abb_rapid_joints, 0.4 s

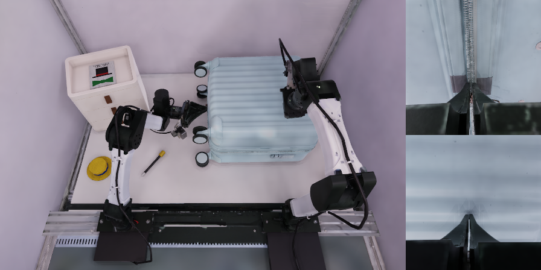R joints 5 83 91 -67 5 0, 313 -292 265, 53 -3 -85, 6 -100 7, 0. L joints -16 135 75 49 84 100, 440 6 128, -18 -98 -1, 0 1 -100, 0. Camera -198 -24 971, 52 4 -85, 1 -100 -4
T_ROB_R: MoveAbsJ [5.2,82.5,90.8,-67.1,4.8,-0.4], vmax, fine, tool0;
T_ROB_R: g_MoveTo 0.0;
T_ROB_L: MoveAbsJ [-16.0,134.9,75.1,49.3,84.2,99.8], vmax, fine, tool0;
T_ROB_L: g_MoveTo 0.0;

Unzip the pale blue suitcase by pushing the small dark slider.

T_ROB_R: MoveAbsJ [5.2,84.1,88.3,-69.2,1.4,-0.2], vmax, fine, tool0;
T_ROB_L: MoveAbsJ [-14.6,139.5,84.2,46.1,82.0,99.1], vmax, fine, tool0;
